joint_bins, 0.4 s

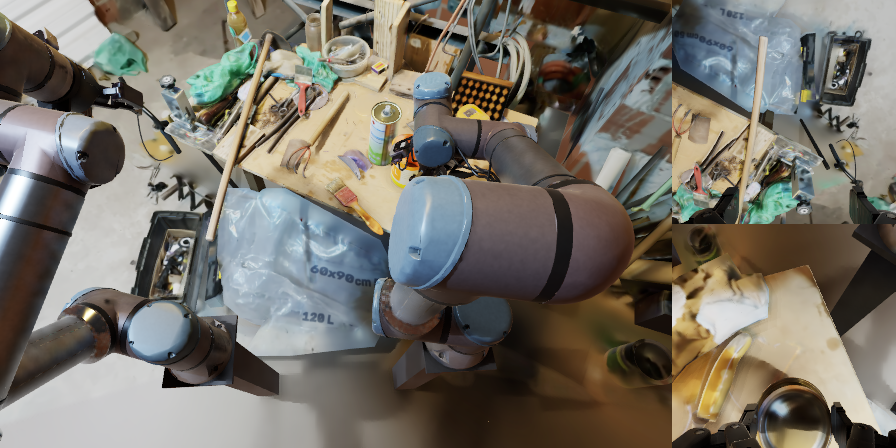R joints 79 -95 129 -115 -101 -50, 354 -290 109, -19 -15 -97, -64 77 0, 61. L joints 73 -126 112 -102 -82 -15, 372 371 426, 47 1 -88, 0 100 1, 88. Camera -177 -30 962, 47 -1 -89, -5 -100 -2

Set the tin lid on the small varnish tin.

128 131 130 123 128 128 62 128 128 128 128 128 128 255
